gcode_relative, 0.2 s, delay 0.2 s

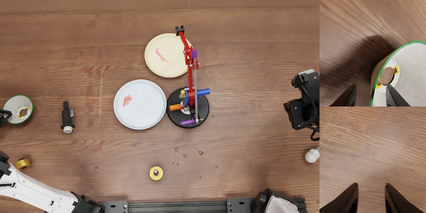R 270 -315 210, 48 10 -87, 26 -96 4, 28. L 314 568 36, 49 -29 -82, 43 -74 52, 31. Camera 36 40 917, 32 1 -95, -2 -100 -1

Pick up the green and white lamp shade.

T1 G91 G1 X0.0 Y0.0 Z0.0 A0.0 B0.0 C0.0 S28.2
T2 G91 G1 X0.0 Y-0.9 Z-0.3 A-0.4 B0.0 C0.0 S0.0
